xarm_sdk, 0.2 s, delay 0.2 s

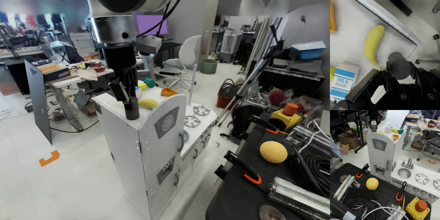R 637 291 156, -5 -4 -100, -65 76 0, 45. Camera 313 466 373, 58 -58 -57, -70 -71 1
arm.set_servo_cartesian([637.1, 290.8, 155.8, 179.9, -4.0, -139.8])
arm.set_gripper_position(422)

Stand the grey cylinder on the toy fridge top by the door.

arm.set_servo_cartesian([635.0, 290.2, 156.8, 179.9, -4.0, -139.8])
arm.set_gripper_position(590)
